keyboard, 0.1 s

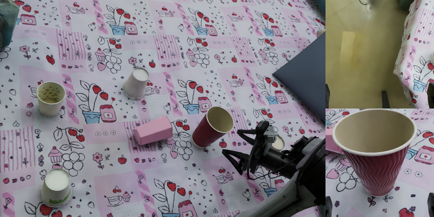R 483 756 457, -73 41 54, 61 6 79, 97. L -169 525 122, -26 89 39, 83 0 56, 98. Camera 846, 27 79 55, 94 -33 0

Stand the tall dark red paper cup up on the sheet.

R> a2 w1
